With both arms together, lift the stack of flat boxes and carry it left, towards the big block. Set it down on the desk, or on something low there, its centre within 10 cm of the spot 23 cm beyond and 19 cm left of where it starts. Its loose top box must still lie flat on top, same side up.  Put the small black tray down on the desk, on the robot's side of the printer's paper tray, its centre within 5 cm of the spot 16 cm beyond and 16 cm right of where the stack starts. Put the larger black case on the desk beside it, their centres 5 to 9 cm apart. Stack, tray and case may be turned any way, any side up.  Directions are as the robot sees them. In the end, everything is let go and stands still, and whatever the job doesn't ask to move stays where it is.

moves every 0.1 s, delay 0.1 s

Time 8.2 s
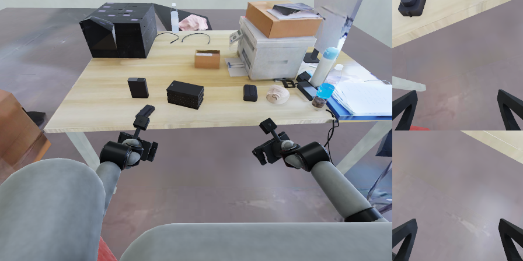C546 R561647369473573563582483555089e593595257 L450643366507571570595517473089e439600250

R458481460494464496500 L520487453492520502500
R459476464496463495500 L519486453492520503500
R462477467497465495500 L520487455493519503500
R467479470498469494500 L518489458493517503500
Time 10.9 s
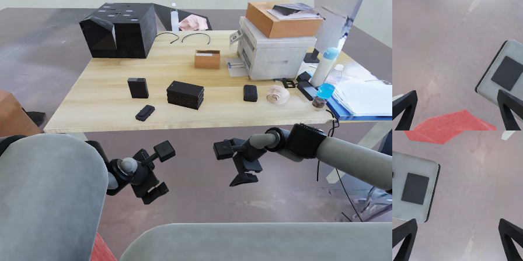C546 R522629330451587496476491597089e610566272 L472628323537586535556509418089e406541254

B519501500
B519502500
B519502500
B519502501
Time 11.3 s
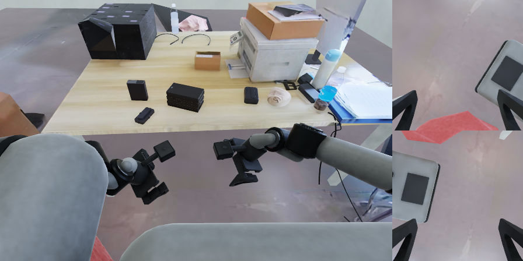C546 R521629330451587496475491597089e610566272 L472628323537586535556509418089e406541254

B519502501
B519502500
B519502500
B519502501
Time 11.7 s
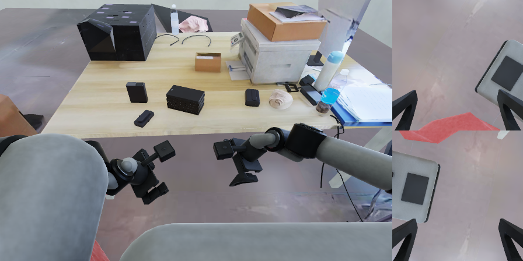C546 R521629330451587496475491597089e610566272 L472628323537586535556509418089e406541254

B519502501
B519502501
B519502501
B519501500
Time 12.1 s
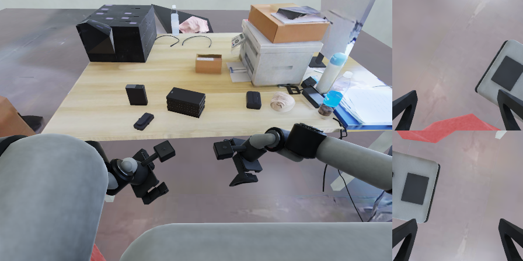C546 R521629330451587496475491597089e610566272 L472628323537586535556509418089e406541254

B519501500
B519501501
B519502501
B519502501
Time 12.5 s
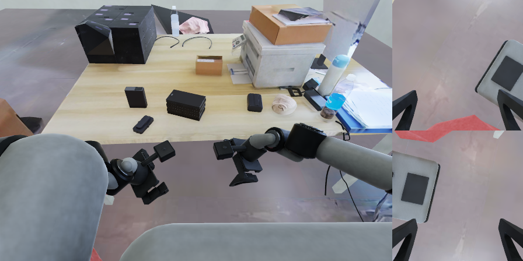C546 R521629330451587496475491597089e609566272 L472628323537586535556509418089e406541254

B520502500
B520502500
B520502501
B519502501
